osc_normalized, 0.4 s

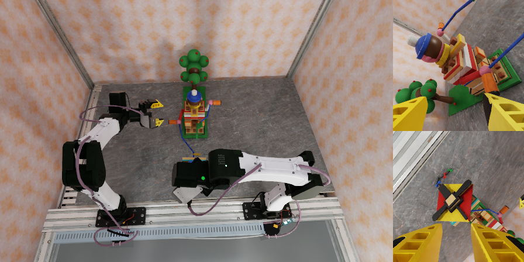R 70 -5 262, 36 24 -90, 62 66 42, 31. L 383 130 200, 25 -93 -26, -59 7 -80, 59. Camera -175 4 956, 52 -3 -85, -5 -100 0

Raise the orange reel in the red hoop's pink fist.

[0.132, 0.019, -0.096, 0.035, 0.226, -0.358, 0.36, 0.032, 0.061, -0.161, 0.019, 0.407, 0.040, -0.27]
